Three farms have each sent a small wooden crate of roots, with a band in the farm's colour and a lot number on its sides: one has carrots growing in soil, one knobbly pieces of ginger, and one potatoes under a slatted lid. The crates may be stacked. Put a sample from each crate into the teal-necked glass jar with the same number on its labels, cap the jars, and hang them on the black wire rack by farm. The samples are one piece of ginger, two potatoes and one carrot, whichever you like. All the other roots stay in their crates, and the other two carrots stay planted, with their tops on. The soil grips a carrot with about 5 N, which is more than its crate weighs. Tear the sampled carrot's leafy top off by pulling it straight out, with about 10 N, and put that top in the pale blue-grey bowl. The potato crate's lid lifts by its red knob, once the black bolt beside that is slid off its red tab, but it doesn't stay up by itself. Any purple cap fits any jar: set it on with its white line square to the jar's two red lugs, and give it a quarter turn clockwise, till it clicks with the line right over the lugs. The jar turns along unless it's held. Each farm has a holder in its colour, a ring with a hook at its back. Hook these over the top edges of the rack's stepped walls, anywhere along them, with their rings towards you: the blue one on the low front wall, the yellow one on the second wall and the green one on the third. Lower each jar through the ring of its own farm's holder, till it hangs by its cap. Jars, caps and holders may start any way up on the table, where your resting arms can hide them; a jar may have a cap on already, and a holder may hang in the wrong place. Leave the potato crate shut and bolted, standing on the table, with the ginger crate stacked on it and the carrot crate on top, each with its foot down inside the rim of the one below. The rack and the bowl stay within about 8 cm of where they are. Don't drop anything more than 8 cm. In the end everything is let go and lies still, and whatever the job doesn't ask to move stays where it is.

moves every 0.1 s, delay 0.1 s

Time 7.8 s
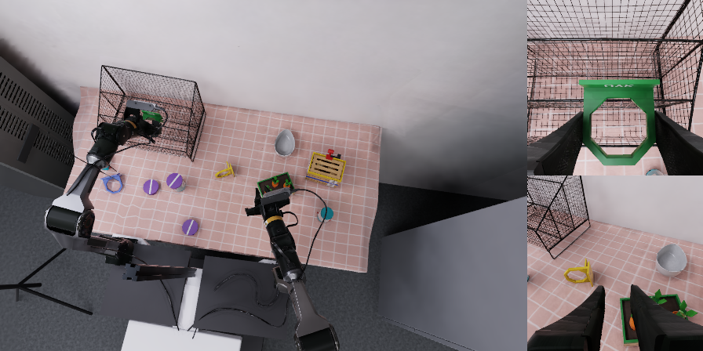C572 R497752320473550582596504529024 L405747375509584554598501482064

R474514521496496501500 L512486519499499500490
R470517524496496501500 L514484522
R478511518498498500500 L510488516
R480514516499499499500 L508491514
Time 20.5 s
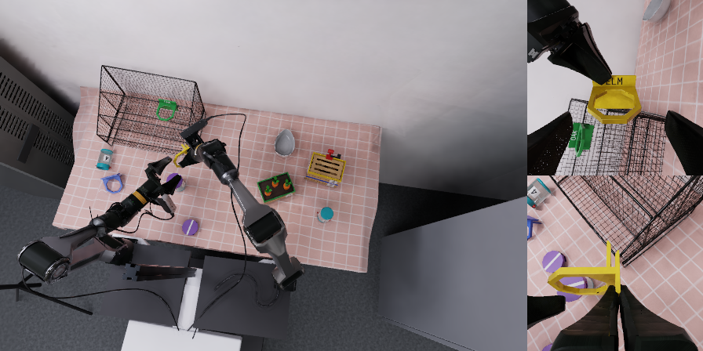C572 R440753350457585532575513565004 L423757337560519577514593466090

hold
hold
hold
L504499508501501500500
L508499516502502500500
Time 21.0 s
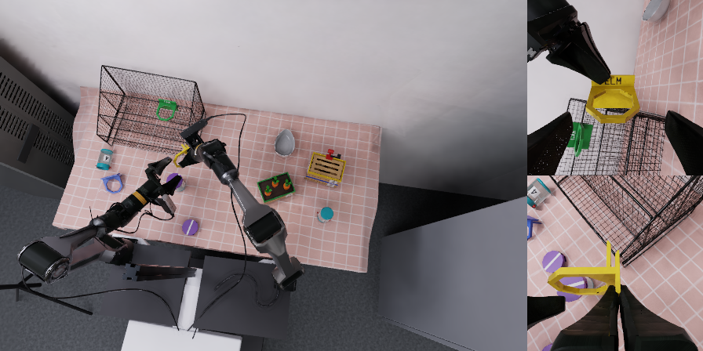C572 R440753350457585532575513565004 L423758337560520577514593465090

L508497516
L510495515503501499500
L511495514
L510496514
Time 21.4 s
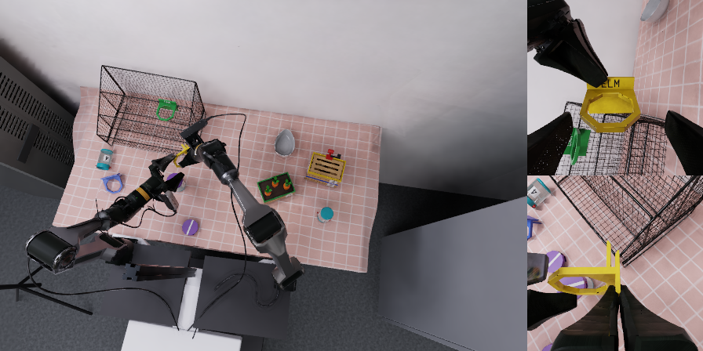C572 R440753350457585532575513565004 L426759341561520576513593465090

L509495512
L508495509
L507495509
L507495509
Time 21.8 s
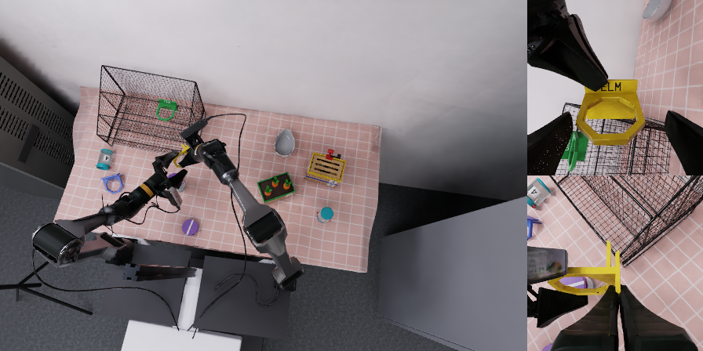C572 R440753350457585532575513565004 L428760343561520577513593465090

L508495510
L507495509
L505494507
L503494504
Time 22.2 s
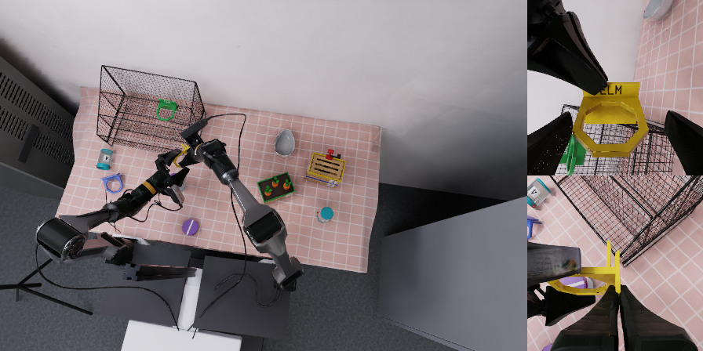C572 R440753350457585532575513565004 L429760345561520577514593465090

L503494503
L503494503
L502494503
L502495503
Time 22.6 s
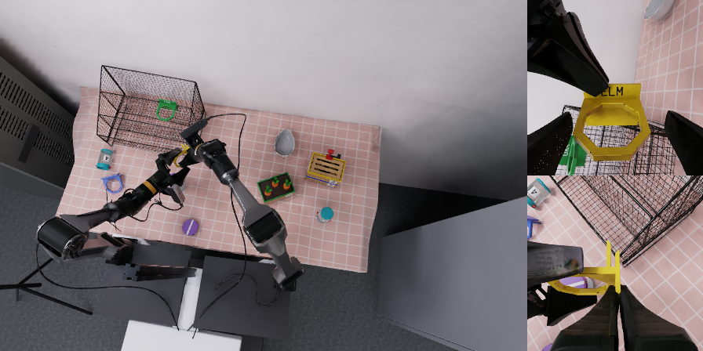C572 R440753350457585532575513565004 L430759346561519577514593466090

L501497502
hold
hold
hold
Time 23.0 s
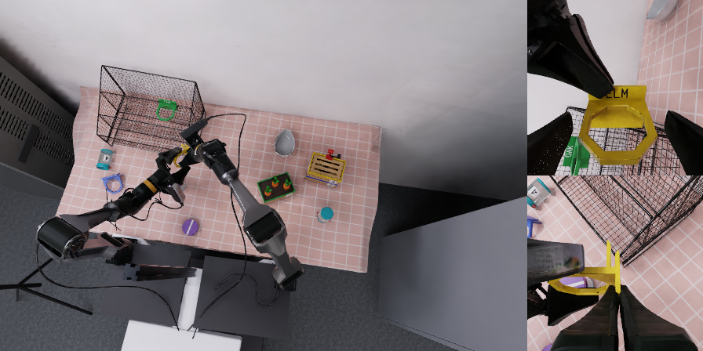C572 R440753350457585532575513565004 L430759346561518577514593467090

hold
L500500500500500500460
L500500500500500500460
L500500500500500500460
L500500500500500500460
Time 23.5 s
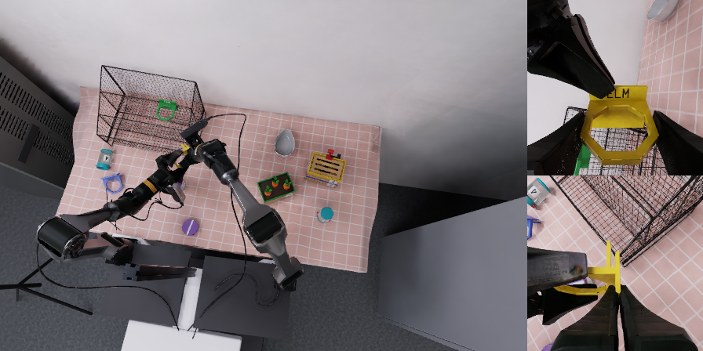C572 R440753350457585531575513565004 L430759346561518577514593467064

L500500500500500500460
L499500500500500500460
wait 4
R500499500500500500518
R500499500500500500518
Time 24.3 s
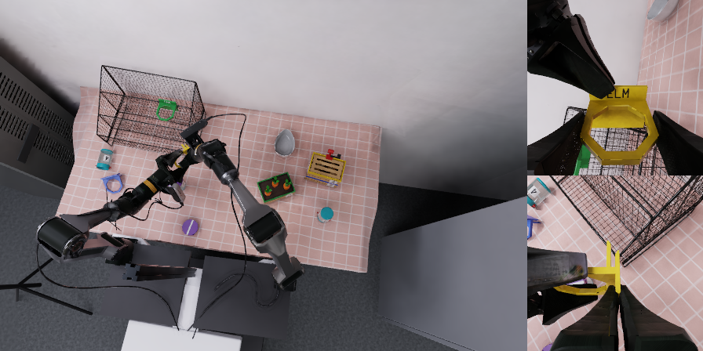C572 R440753350457585531575513565013 L430759346562518577513594467063

R500499500500500500513
hold
R506490497 L491497506497497494490
R511482495 L481494513494494488490
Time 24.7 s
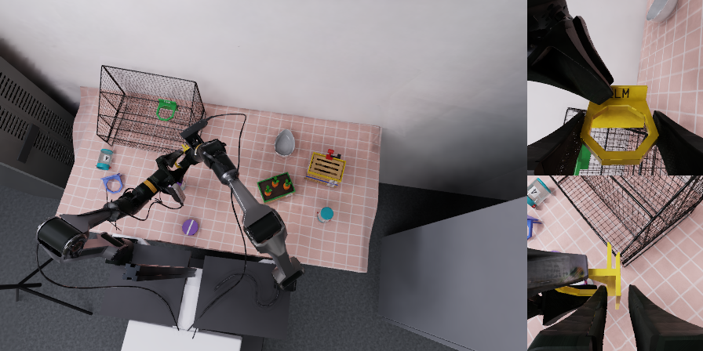C572 R440753350457585532574513565020 L430758347561518577515593467063

R512477492 L474487519492491483490
R514477492 L471482521491491480490
R511485495 L471478522491490480490
R508493497 L471471523492490479490
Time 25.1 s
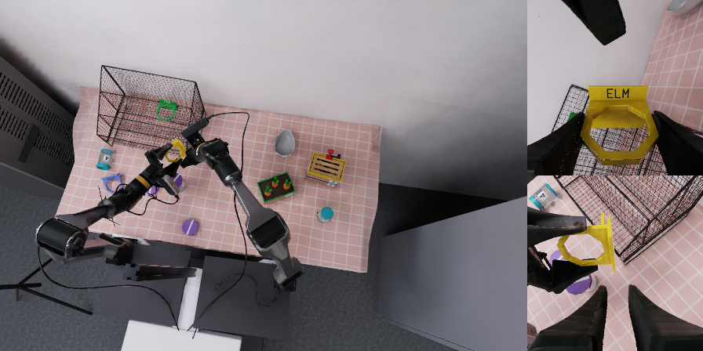C572 R443745347456584532574513566020 L420756353555515582536584460063

R505499499 L481477515496494485490
R504501500 L479479515495493486490
R504501500 L476479517494492485490
R504501501 L472477521493491482490
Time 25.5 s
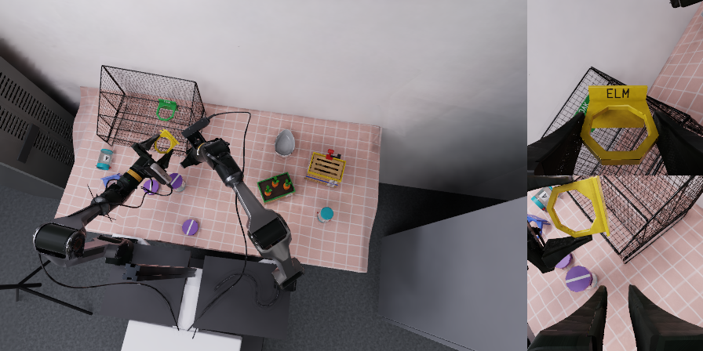C572 R443744347456584532574513566020 L414749359549511586554574460063

R503501501 L470479522492490480490
L471484521491490480490
L471488521491489480490
L472494520491489480490
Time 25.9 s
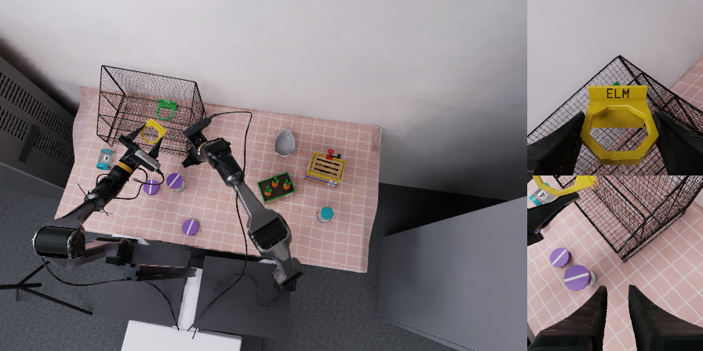C572 R444744347457585532574514565020 L405743365541508591574556462063

L473500520491489480490
L475507519490488480490
L476510518491488479490
L480512515491489480490
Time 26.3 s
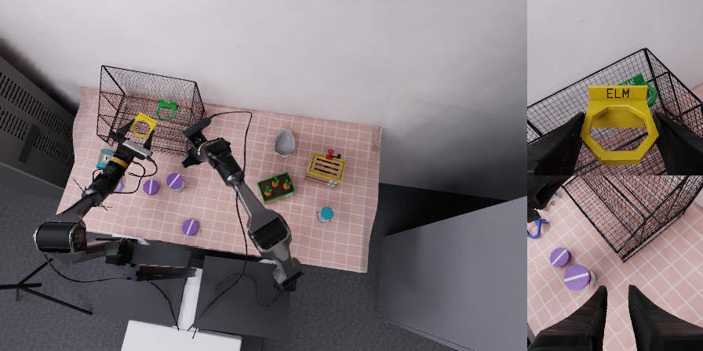C572 R444744347457585532574513566020 L397745371532510594588535467063

L484512513492490482490
L489509510495492485490
L492507507496493487490
L494506505497494489490
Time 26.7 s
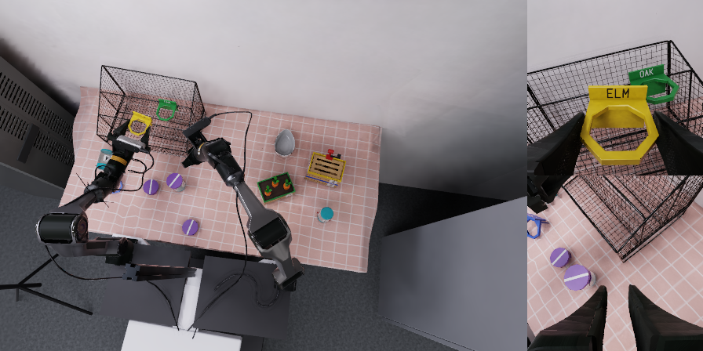C572 R444744347457585531574513566020 L393749374524513596595516474063

L497506504497495490490
L498507503497495491490
L499506502498497493490
L499507501497496493490
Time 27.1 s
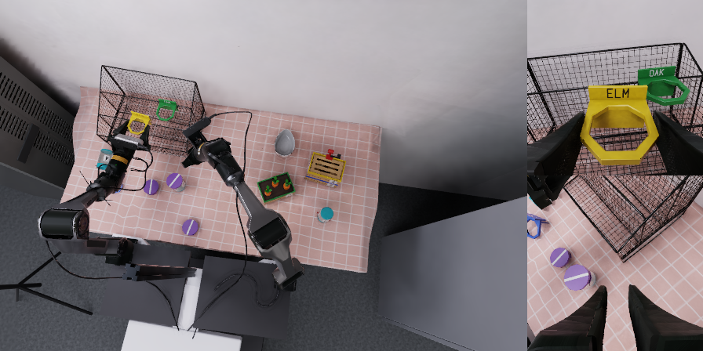C572 R444744347457585531574513566020 L392751375520514597598507479063

L500508500497496492490
L500507500497496493490
L499506499498498496490
L500504498
